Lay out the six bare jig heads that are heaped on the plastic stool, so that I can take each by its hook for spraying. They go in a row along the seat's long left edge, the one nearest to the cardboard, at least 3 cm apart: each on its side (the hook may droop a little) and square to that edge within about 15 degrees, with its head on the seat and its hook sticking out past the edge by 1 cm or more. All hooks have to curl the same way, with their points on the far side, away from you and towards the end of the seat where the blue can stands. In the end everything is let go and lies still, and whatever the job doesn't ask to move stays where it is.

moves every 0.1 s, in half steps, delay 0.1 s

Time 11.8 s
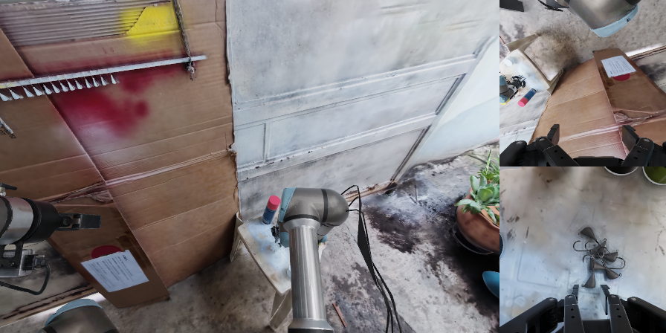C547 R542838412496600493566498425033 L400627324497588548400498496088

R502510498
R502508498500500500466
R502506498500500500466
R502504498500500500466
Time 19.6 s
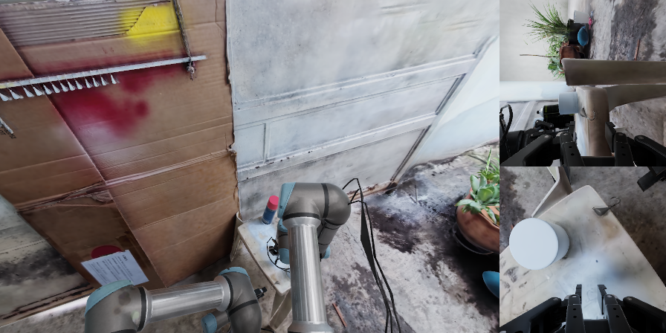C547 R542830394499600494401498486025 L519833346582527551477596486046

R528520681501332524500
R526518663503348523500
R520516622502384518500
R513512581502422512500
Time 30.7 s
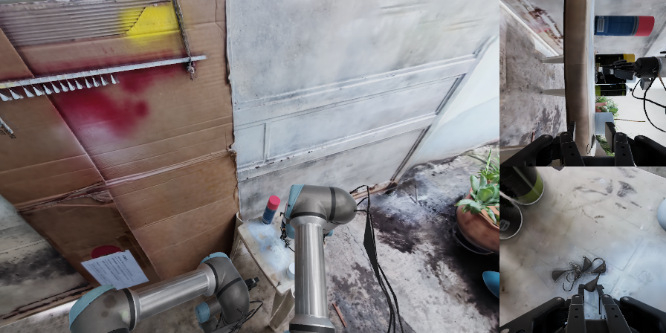C547 R549833418492599491454489412019 L509833358582526551522403514046

R500496500
hold
hold
hold
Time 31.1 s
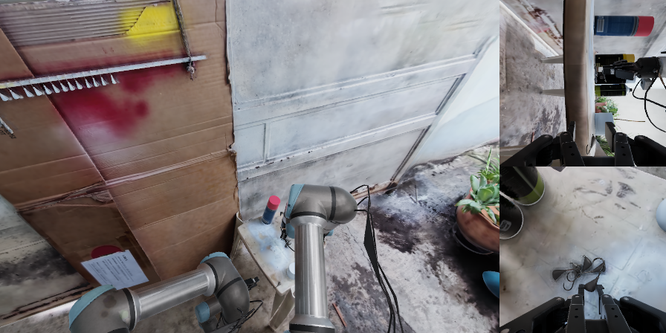C547 R549833418492599491454489412019 L510833358582526551522403514046

hold
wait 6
R497500494498508500490
R494500485498516498490
R478496453497550494490
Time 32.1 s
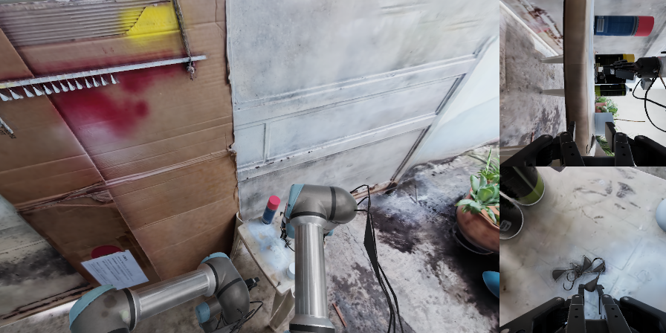C547 R549833417492599491452488413019 L510833358582526551522403514046

R462492420497582490490
R445488387498616484490
R434484364498642482490
R426486347499658480490
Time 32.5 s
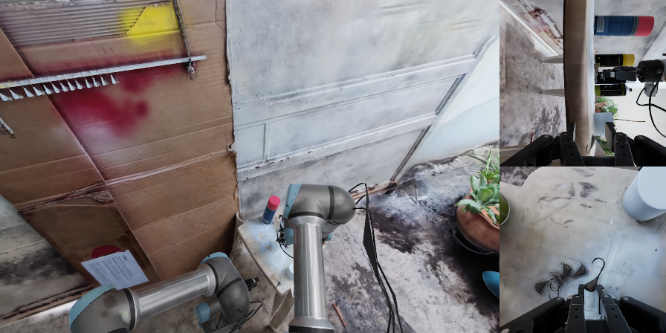C547 R545833407494600492425490435019 L510833358582526551522403514046

R423488338499668480490
R420490332501674480490
R419494327503678480490
R427498343504662482490
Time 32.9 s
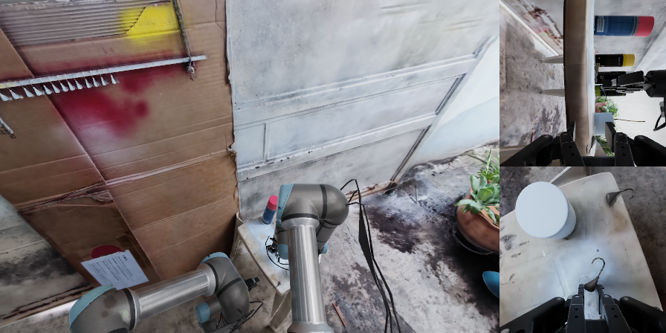C547 R535832387498600494400498499019 L510833358582526551522403514046

R433502358506648485490
R448512392506612489490
R464522422503578492490
R480526453503546496490
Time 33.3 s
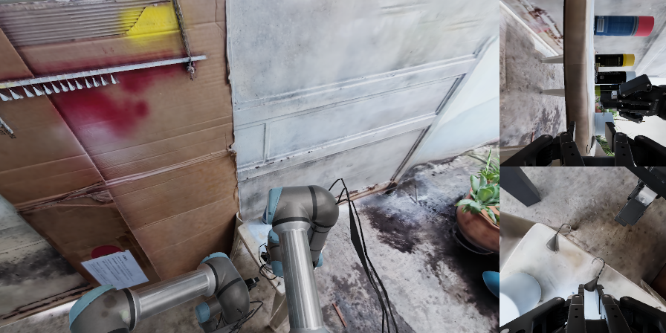C547 R529832375501600497411503545019 L510833358582526551522403514046

R489528474500524498490
R496522485500512498490
R499516492
R499510496
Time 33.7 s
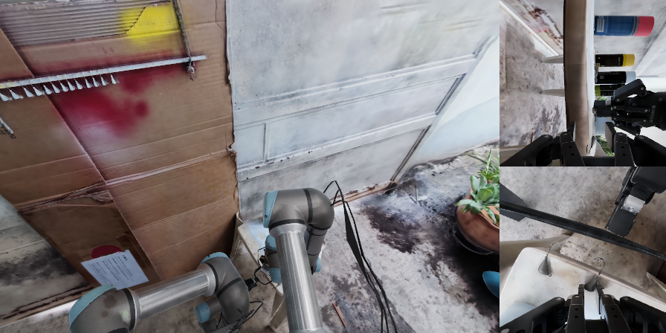C547 R528835372502600497416503554019 L510833358582526551522403514046

R500506498
R500502498500500500514
R500500500500500500507
R500498500500500500507
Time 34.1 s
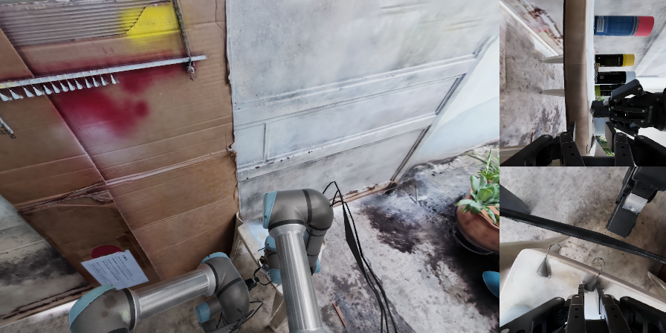C547 R528836372502600497416504554019 L510833358582526551522403514046

R500498500500500500507
R500498500500500500506
hold
hold
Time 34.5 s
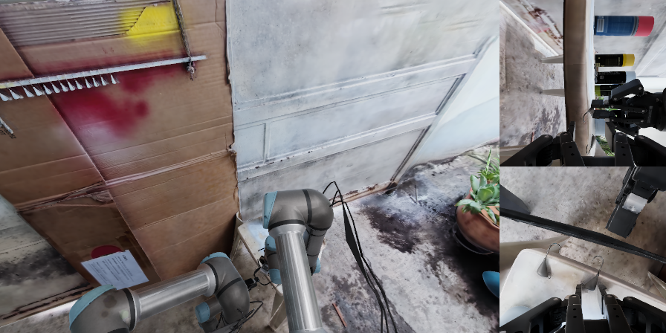C547 R528836372502600497416504554025 L510833358582526551522403514046

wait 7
R500494500 L500500500503498496500
R500488500 L500502500505498493500
R500474502500502500500 L502504500510496483500
R500462502500506500500 L502510500515494476500
R508466513500534500500 L515510508515494476500
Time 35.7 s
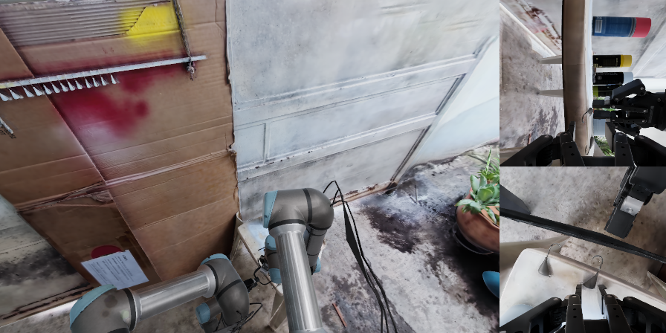C547 R528833372502600497416504555025 L510833359582519553516402510046

R517474525500562500500 L528512516513494480500
R531484541500602500508 L541510526508496487500
R539492554500632500508 L552510533505498493500
R546496563500652500508 L550510533
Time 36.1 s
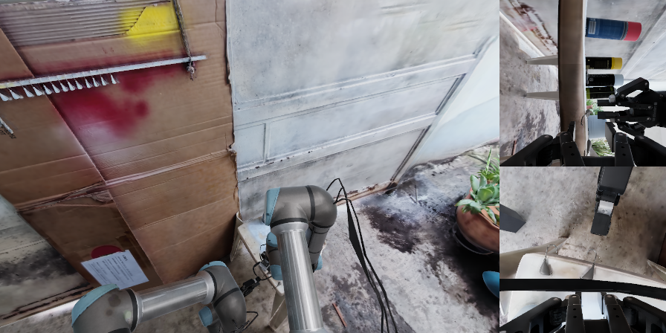C547 R531830376501600496441504581027 L515834361582511556509401506046

R551498570498666500508 L544508530
R553498570498672500500 L532506520
R553500572496674499500 L518506513
R555502572496676497500 L509504507
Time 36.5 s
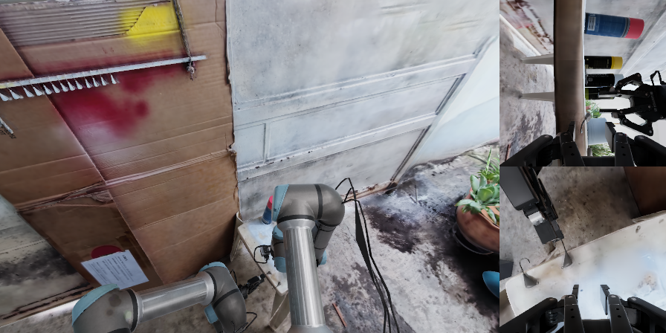C547 R537830384499600495508505600033 L519835364582510556508401506046

R555504572494676497500 L504504503
R555506572492676497500 L500502502498500500460
R555508572492676497500 L498500500498500500460
R553512570490676497500 L498500500498500500460
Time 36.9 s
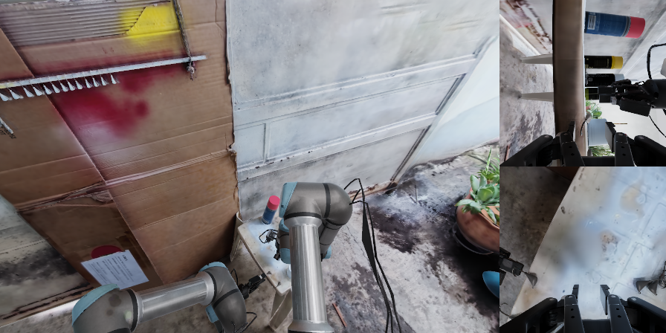C547 R542830392497600495566506575033 L520835365582510556508401506046

R553514568490676497500
R552514566488672496500 L498498500500500500464
R550514563488666496500 L500496500500500500479
R542512550490632499500 L500488500500500500493
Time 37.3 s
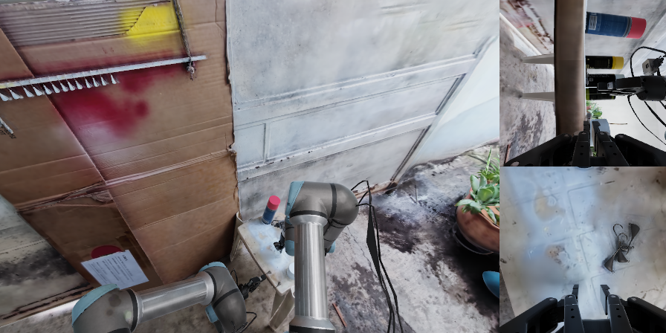C547 R549832401494600494600506504033 L519835365582511556509401506004

R531510539492602499500 L502480500500500500495
R521508523494566499500 L500478500
R513508512496538499500 L500478500
R505506505498520500500 L500484500
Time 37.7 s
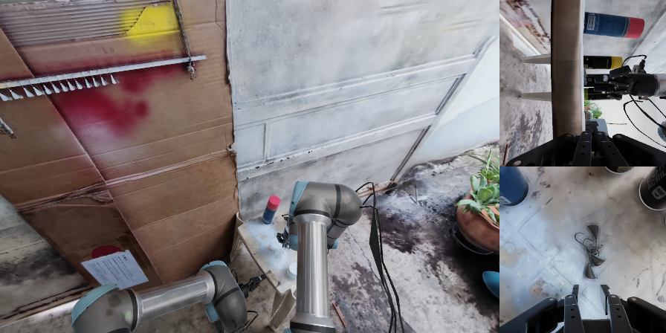C547 R552832405493600494595505471033 L519833365582511556509401506002

R504506501498510500500 L500490500
R502504498 L500494500
R500504498
R500504498
